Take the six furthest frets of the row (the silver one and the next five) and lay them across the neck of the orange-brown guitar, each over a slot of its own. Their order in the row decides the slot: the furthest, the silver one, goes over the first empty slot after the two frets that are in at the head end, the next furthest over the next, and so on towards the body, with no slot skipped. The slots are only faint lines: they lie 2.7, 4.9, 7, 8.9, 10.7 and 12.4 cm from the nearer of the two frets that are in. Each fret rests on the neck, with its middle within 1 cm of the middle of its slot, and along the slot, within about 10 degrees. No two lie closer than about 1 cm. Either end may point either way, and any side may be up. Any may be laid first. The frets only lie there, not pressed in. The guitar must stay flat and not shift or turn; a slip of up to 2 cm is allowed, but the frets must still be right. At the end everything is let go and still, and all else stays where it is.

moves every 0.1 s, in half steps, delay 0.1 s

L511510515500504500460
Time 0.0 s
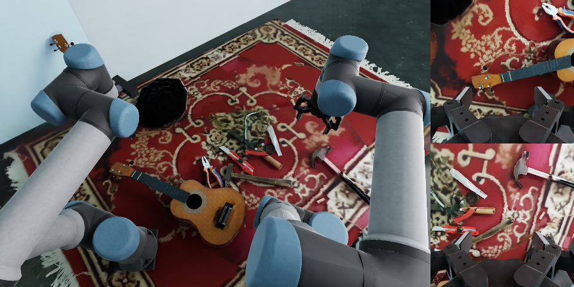C558 R578668370501600497577497437085 L421667368501600499577499437085

L522520531500508500460
L548544564500532500460
L568564591500552500490
L589584616500580500461
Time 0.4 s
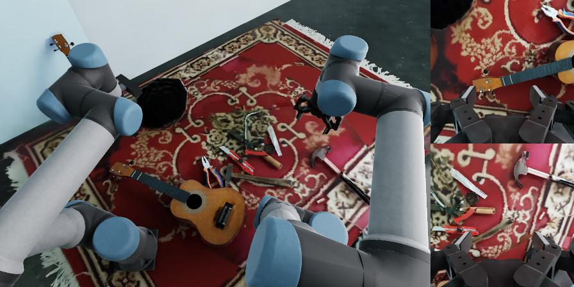C558 R578668370501600497577497437085 L425670373501600500573499432060

L602600631500600500475
L609608641500618500489
L611614644500630500490
L612618646500640500500
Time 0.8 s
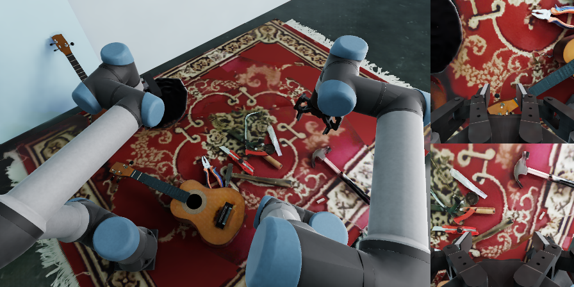C558 R578668370501600497577497437085 L437682389501600499538499408035

L612620646500648500500
L612624646500652500500
L611626644500656500500
L610630643500656500500
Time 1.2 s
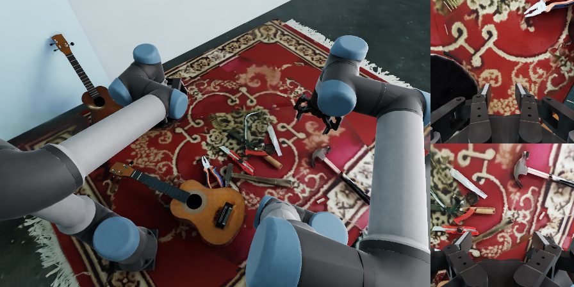C558 R578668370501600497577497437085 L450696406501600499478499402035

L609634641500654500500
L605640639500648500500
L603644636500642500500
L597652627500630500500
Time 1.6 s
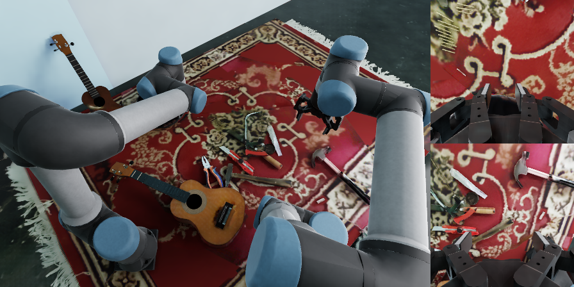C558 R578668370501600497577497437085 L461709421500600499429500429035

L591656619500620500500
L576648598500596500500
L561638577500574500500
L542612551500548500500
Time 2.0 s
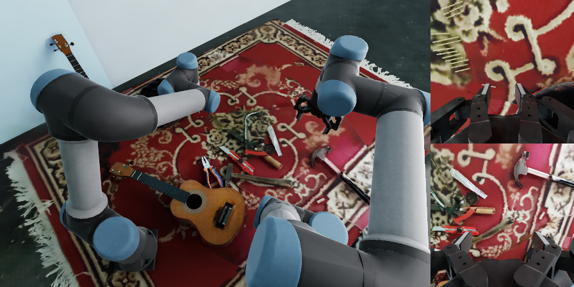C558 R578668370501600497577497437085 L473729437500600499403500476035

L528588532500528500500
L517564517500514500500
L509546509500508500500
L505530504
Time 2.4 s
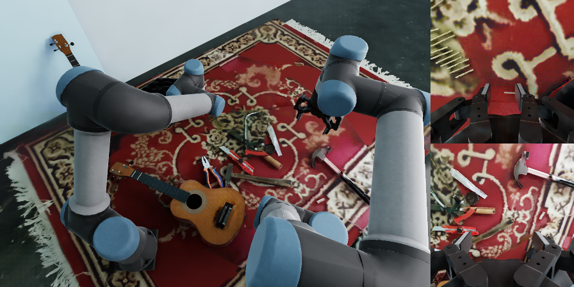C558 R578668370501600497577497437085 L476738441500600499401500487035

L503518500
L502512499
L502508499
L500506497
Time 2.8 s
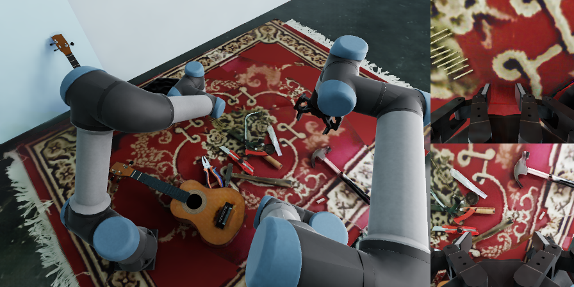C558 R578668370501600497577497437085 L476740442500600500401500488035

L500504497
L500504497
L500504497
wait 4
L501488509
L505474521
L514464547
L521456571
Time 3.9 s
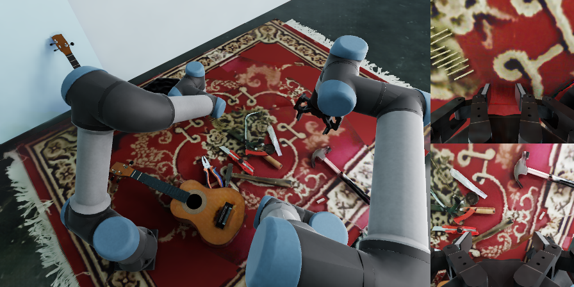C558 R578668370501600497577497437085 L477739442500600499401500489035

L523462580
L521470581
L514478561
L508486541
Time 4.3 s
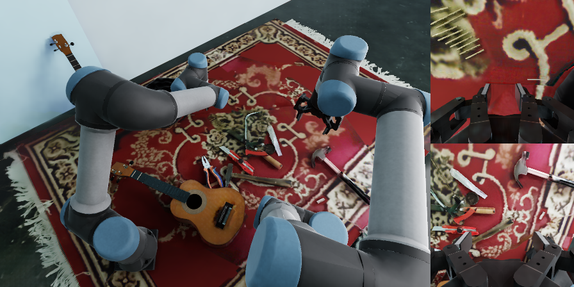C558 R578668370501600497577497437085 L480736451500600499401500489035

L503492525
L501494514
L499496508
L499496506
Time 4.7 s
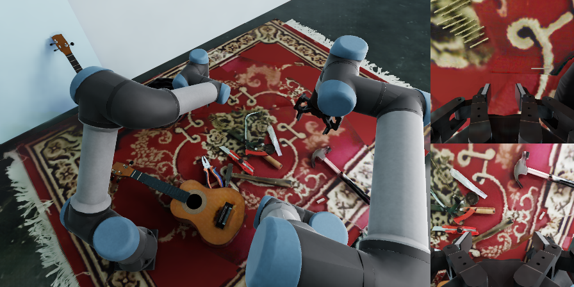C558 R578668370501600497577497437085 L481735454500600499401500489035

hold
hold
hold
hold
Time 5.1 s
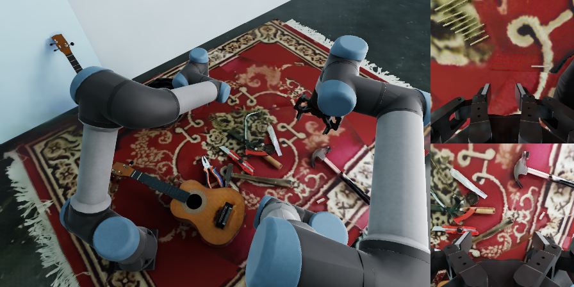C558 R578668370501600497577497437085 L481734455500600499401500488035

hold
L491502491500480500476
L481502484500460500476
L470504479500428500476
L465502476500404500490
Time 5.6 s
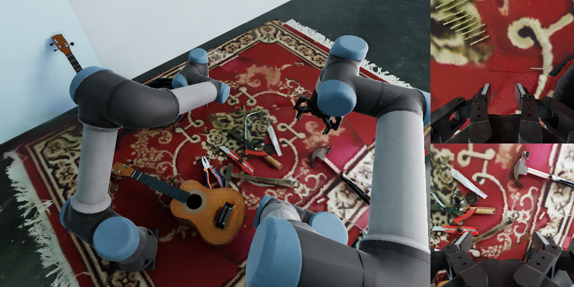C558 R578668370501600497577497437085 L480735454500600499402500482029

L461504474500380500487
L459504473500366500500
L457506472500354500500
L457506472500350500500
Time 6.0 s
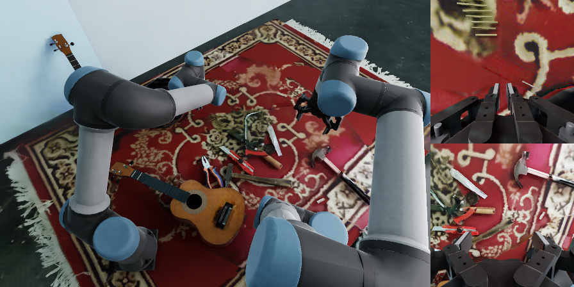C558 R578668370501600497577497437085 L475736451500600499420499440011

L459508473500352500500
L459510473500356500500
L464516477502372499500
L468518479502386499500
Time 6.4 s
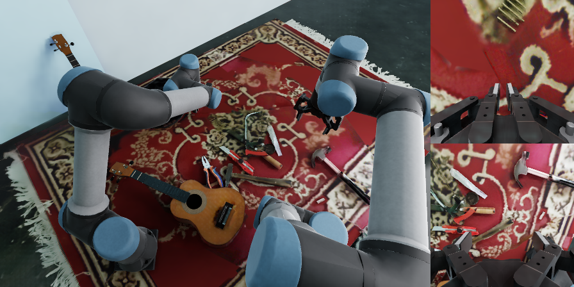C558 R578668370501600497577497437085 L470737448500600499469499405011

L476518483502420499500
L483516487500448500500
L490510493500470500500
L495506496500486500500
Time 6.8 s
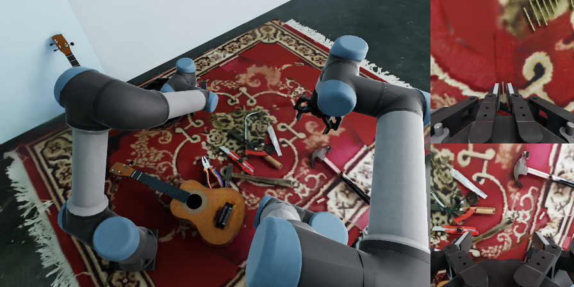C558 R578668370501600497577497437085 L467740446501600499506499400011

L498504497500494500500
L499502498
hold
hold
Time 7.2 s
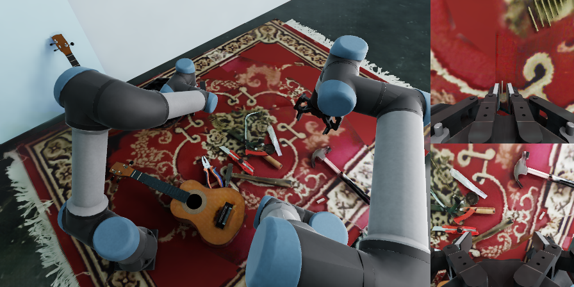C558 R578668370501600497577497437085 L467740445501600499511499401011

L499506498
L498510501500502500500
L498512501
L498514501
L500512500
L500510500
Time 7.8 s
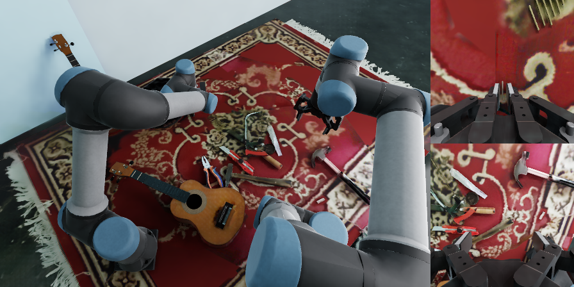C558 R578668370501600497577497437085 L467741446501600499510499401011

L500508500
L500506500500504500500
hold
hold
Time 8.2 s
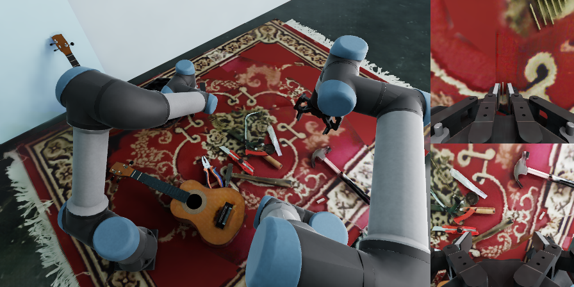C558 R578668370501600497577497437085 L467742446501600500510500400011

hold
hold
hold
hold
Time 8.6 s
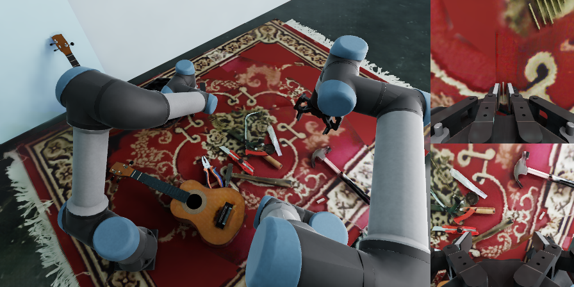C558 R578668370501600497577497437085 L467742446501600500509500400011

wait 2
L499502498500500500493
L499500498500500500493
L499500498500500500489
L499500498500500500489
L499496496500500500494
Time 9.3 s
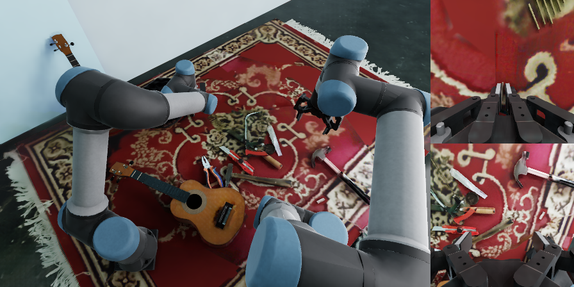C558 R578668370501600497577497437085 L467742446501600500509500400005

L499496496
L499496498
L499496498
L499496498
L499496498
L499496498
L499496498
L499496498
L499496498
L499496498
L499496498
L499496498
L499496498
L499496498
L499496498
L499496498
L498474494501498502498
L495454489501496502498
L481420457501484502498
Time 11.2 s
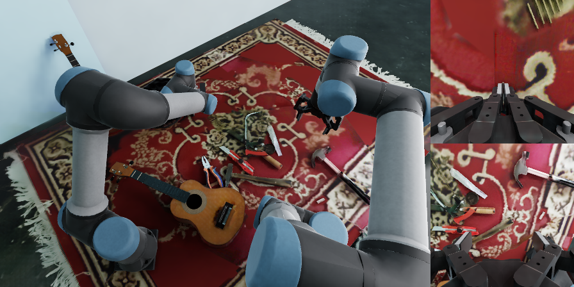C558 R578668370501600497577497437085 L466741445501600500509500400002

L468392425500474500498
L451382380500460500498
L436382346500448500498
L425396317500438500498
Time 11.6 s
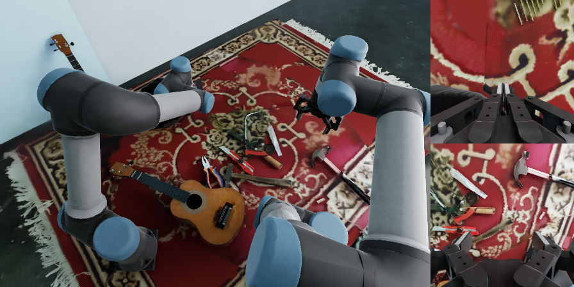C558 R578668370501600497577497437085 L463731438501600500518500402002

L418410300500430500498
L412428289500426500498
L411440283500422500498
L408454280500420500498
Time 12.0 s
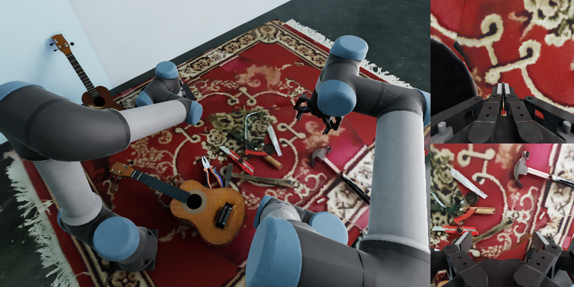C558 R578668370501600497577497437085 L452719412501600500548500412002

L407464279500420500498
L406476277500422500498
L406486277500424500498
L408500280500432500498
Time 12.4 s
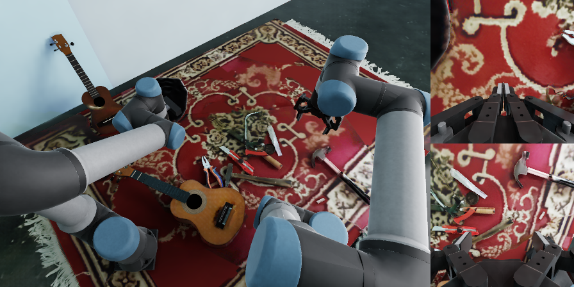C558 R578668370501600497577497437085 L442715389501600500571500430002

L410512286500438500498
L421524315500452500498
L434534343500462500498
L453540386500476500498
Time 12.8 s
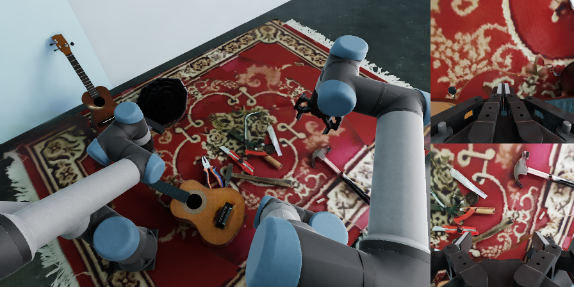C558 R578668370501600497577497437085 L431716363501600500587500451002

L467540420500486500498
L479534451500492500498
L489528471
L494518485
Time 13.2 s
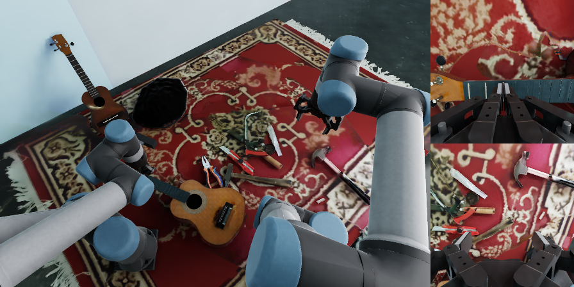C558 R578668370501600497577497437085 L427720352500600500591500458002

L498510494
L500504497
hold
hold
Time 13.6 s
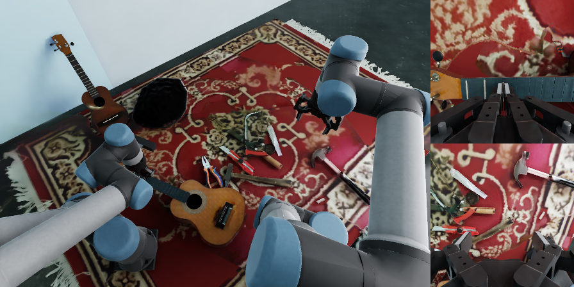C558 R578668370501600497577497437085 L426722351500600500591500459002

hold
L500500500
L498504501
L498504501
L498506501
L498504501500500500534
L497502500500500500534
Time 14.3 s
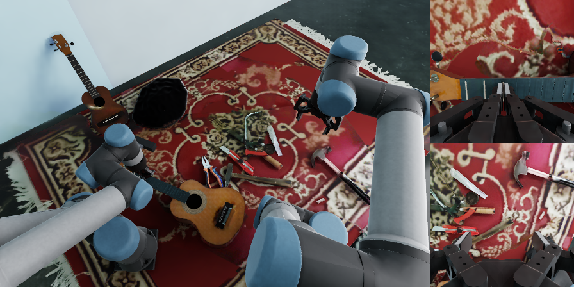C558 R578668370501600497577497437085 L426723351501600501591500459002

L507486513500506500534
L516472526500510500534
L548462567500534500524
L576456605500554500510
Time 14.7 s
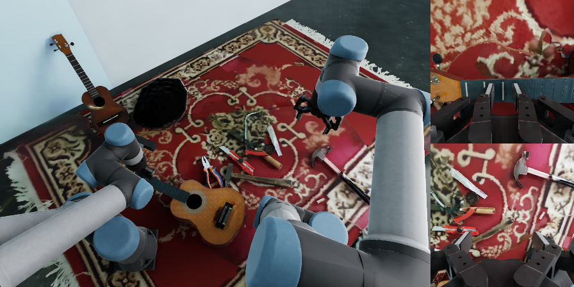C558 R578668370501600497577497437085 L427722352501600501590500457031

L606464643500584500500
L627472672500606500500
L640484688500626500500
L647496697500640500500
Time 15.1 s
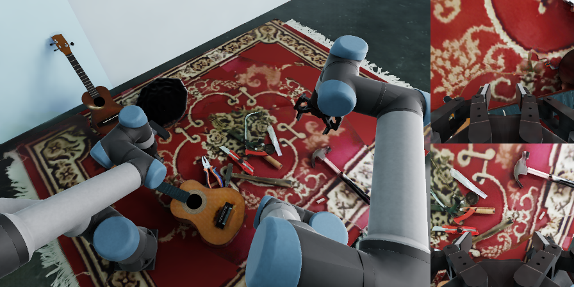C558 R578668370501600497577497437085 L437717367501600500573500432036

L649506701500650500500
L651516702502656499500
L651524702502658499500
L651532702502660499500
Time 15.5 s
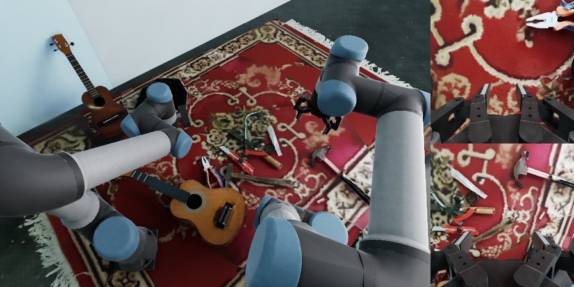C558 R578668370501600497577497437085 L455717390501600499521499402036

L649542701502656499500
L648552699500652500500
L642566691500640500500
L638580684500630500500
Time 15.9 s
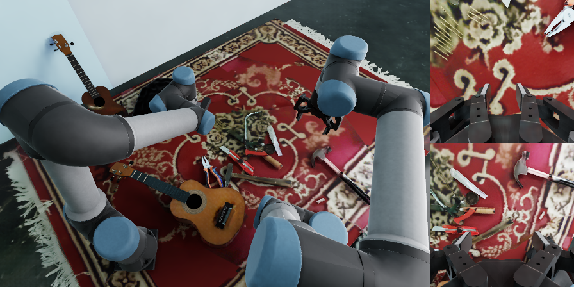C558 R578668370501600497577497437085 L475722417501600499451500413036

L615590656500604500500
L595596629500582500500
L567586590500554500500
L545574559500532500500
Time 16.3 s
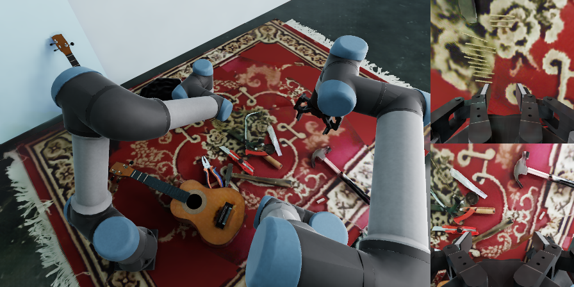C558 R578668370501600497577497437085 L487732433500600499422500438036

L527556537500516500500
L515540521500508500500
L509526513
L506516508
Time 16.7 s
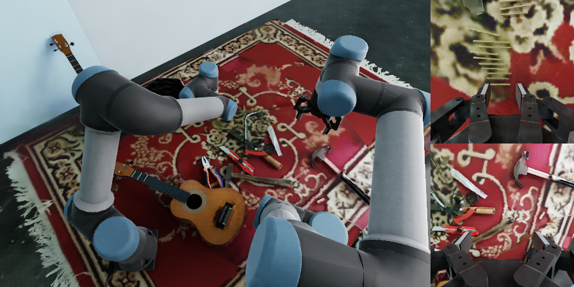C558 R578668370501600497577497437085 L491739438500600499416499446036

L505508506
L504504505
L504502505
L502500503
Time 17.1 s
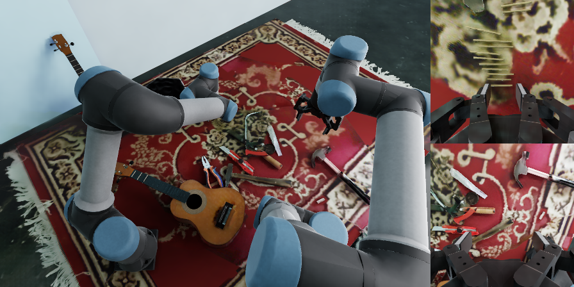C558 R578668370501600497577497437085 L491741439500600498415499447036

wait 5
L499506498
L499512498
L499514498
L498516497
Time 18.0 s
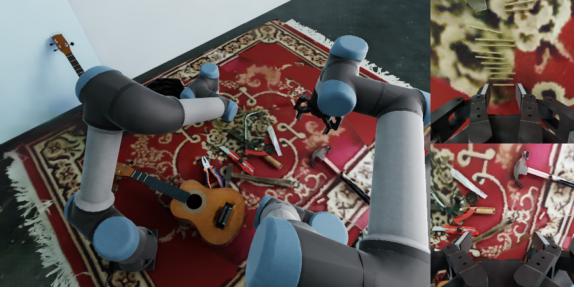C558 R578668370501600497577497437085 L491741439501600499415500447036

L498514497
L498510497500498500500
L498506497500498500495
L496504495500500500495
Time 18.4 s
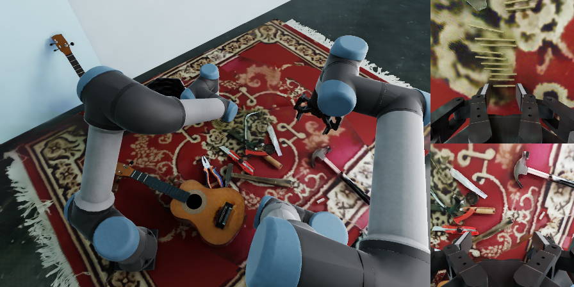C558 R578668370501600497577497437085 L491742440501600499415500447036

L496502495500500500490
L496500495498500501490
L498500497500500500493
L500500500
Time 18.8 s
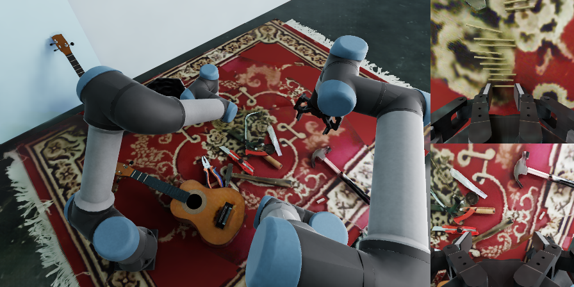C558 R578668370501600497577497437085 L491742439501600499416500446030

L500500500500500500504
hold
hold
L495480494500498500471
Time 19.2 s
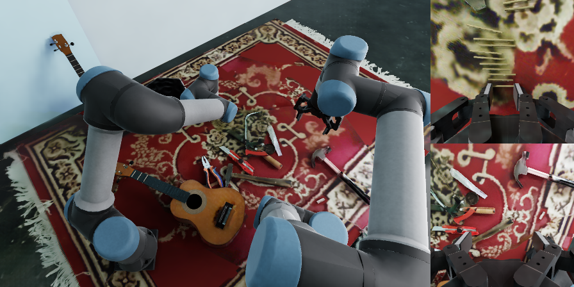C558 R578668370501600497577497437085 L491742439501600499416500446031

L489460485500498500469
L465432449501492502467
L441410414502486503467
L414402374504478505479
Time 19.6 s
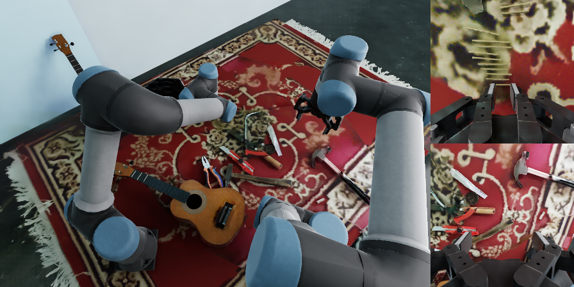C558 R578668370501600497577497437085 L490739437501600499416500445014

L500500500500500500493
L500500500500500500500
L517518527
L511510519
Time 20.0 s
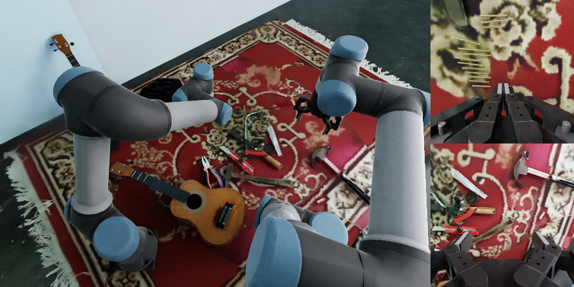C558 R578668370501600497577497437085 L486734431500600500418500443001

L504502509
L502498506
L501498504
L501496504
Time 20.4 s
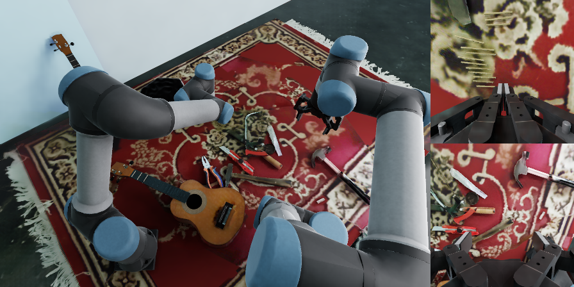C558 R578668370501600497577497437085 L487735432500600500418500443001

L509496516500502500536
L517496527500504500536
L525510538499506498536
L530526545499508498536
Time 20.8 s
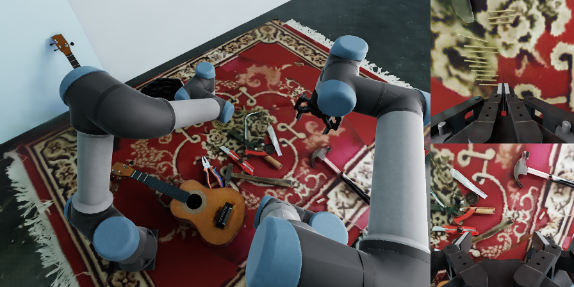C558 R578668370501600497577497437085 L488734434500600500417500444006

L525534538499506498525
L519538530500506500511
L512532521
L508526511
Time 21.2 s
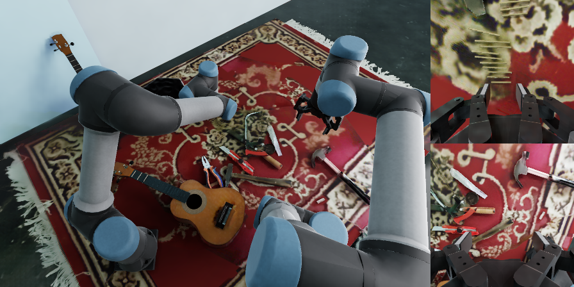C558 R578668370501600497577497437085 L491738439501600499416500446037

L505518506
L502510503
L501506502
hold
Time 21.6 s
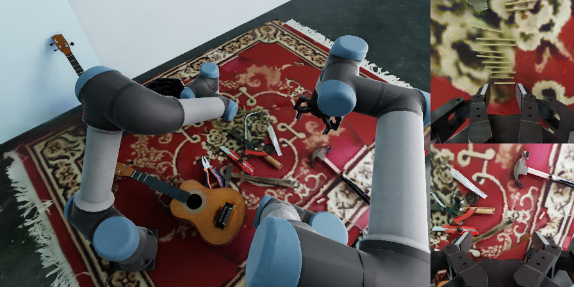C558 R578668370501600497577497437085 L491740440501600500415500447037

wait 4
L499504496
L499508491
L499512491
L497516492
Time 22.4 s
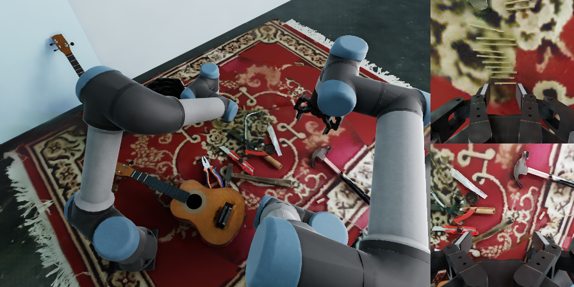C558 R578668370501600497577497437085 L492741440500600500415500447037

L497514492497498500500
L496512495
L496508495497498500494
L496504495497500500494
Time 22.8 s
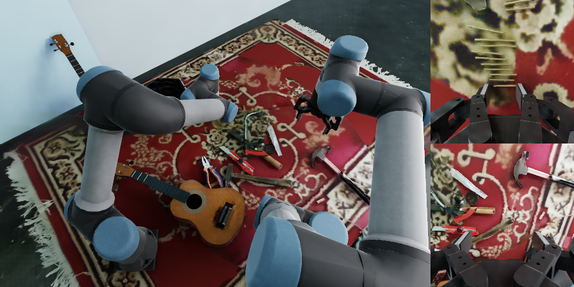C558 R578668370501600497577497437085 L492742439501600500415500447037

L498502497498500501489
L496500498498500501489
L496500498500500500494
L496496498500500500495
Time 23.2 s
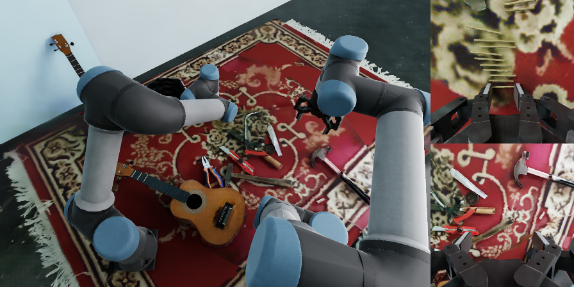C558 R578668370501600497577497437085 L491742439501600499415500447029

L496496498
L496496498
L496496498
L498496497
L498496497
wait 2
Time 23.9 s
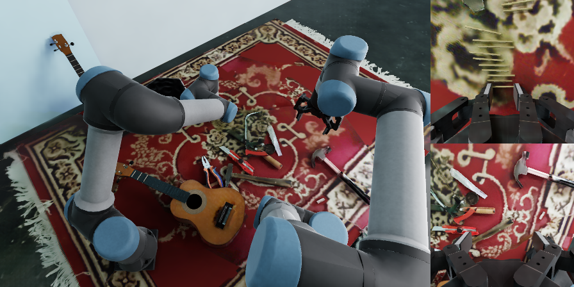C558 R578668370501600497577497437085 L491742439501600499415500447029

hold
hold
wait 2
L496482495500498500471
L491462487
